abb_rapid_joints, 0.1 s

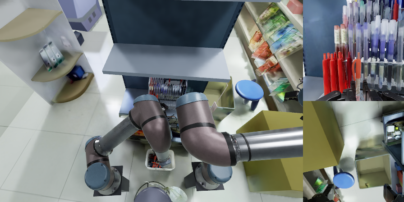R joints 0 -115 102 -89 -65 -63, 243 -661 432, 43 -21 -88, 42 91 -1, 87. L joints 17 -39 124 -226 -14 145, 513 -33 87, 98 11 -15, 11 -99 -4, 16. Camera -102 23 998, 57 -1 -82, -4 -100 -2
T_ROB_R: MoveAbsJ [-0.5,-115.1,101.8,-89.4,-64.9,-62.8], vmax, fine, tool0;
T_ROB_R: g_MoveTo 87.5;
T_ROB_L: MoveAbsJ [17.1,-39.4,124.3,-226.4,-13.7,145.1], vmax, fine, tool0;
T_ROB_L: g_MoveTo 15.9;

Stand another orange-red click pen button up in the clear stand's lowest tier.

T_ROB_L: MoveAbsJ [15.6,-41.9,126.1,-222.0,-12.7,141.0], vmax, fine, tool0;
T_ROB_L: g_MoveTo 15.3;
